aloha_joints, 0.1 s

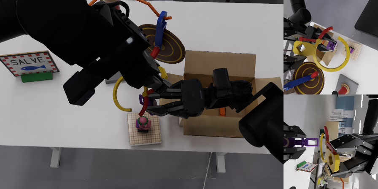R joints -36 -34 59 -82 -40 -18 59, 391 32 238, -18 98 -7, 98 18 11, 24. L joints -96 38 -83 -107 -61 -67 -23, 414 21 335, 20 -47 -86, 86 51 -8, 47. Camera 137 33 861, 40 4 -91, 9 -100 0
[-1.684, 0.669, -1.450, -1.860, -1.069, -1.162, -0.397, 0.45, -0.625, -0.599, 1.032, -1.431, -0.695, -0.316, 1.028, 0.22]

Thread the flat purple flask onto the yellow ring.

[-1.684, 0.669, -1.450, -1.860, -1.069, -1.162, -0.397, 0.03, -0.628, -0.582, 1.014, -1.453, -0.678, -0.288, 1.036, 0.00]
